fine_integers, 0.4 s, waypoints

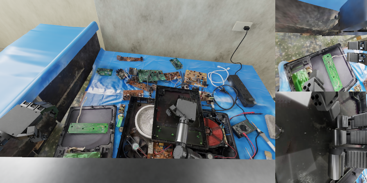R 469 -222 77, 33 18 -93, -65 75 -9, 0, tips -62 -85 119, -59 -90 114, -31 -92 92, -6 -90 64. L 296 415 215, -5 0 -100, 98 19 -5, 78, tips -58 69 138, -74 156 130, -52 182 130, -11 105 32. Base. Camera 59 0 761, 62 1 -78, 1 -100 -1
46901,-22179,7747,-9845,25824,679,0,-6227,-8455,11904,-5853,-9032,11381,-3139,-9178,9198,-557,-9011,6414,29645,41458,21529,-19824,-23938,522,7771,-5845,6907,13797,-7423,15612,12959,-5228,18205,12983,-1107,10466,3213,0,0,0

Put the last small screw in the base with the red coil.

46909,-22174,7551,-9846,25823,675,0,-6210,-8443,11908,-5842,-8997,11335,-3139,-9177,9196,-560,-9001,6382,29637,41450,21530,-19803,-23967,550,7815,-5814,6945,13771,-7380,15528,12948,-5185,18122,12988,-1103,10466,3226,-6,-8,-3
